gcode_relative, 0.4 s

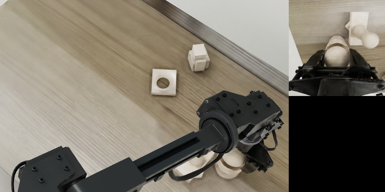R 349 -103 76, 2 1 -100, 12 99 1, 42. Camera 83 -136 750, 34 26 -90, 61 -79 0

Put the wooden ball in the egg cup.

G91 G1 X0.2 Y0.0 Z-2.6 A0.0 B0.0 C0.0 S50.8
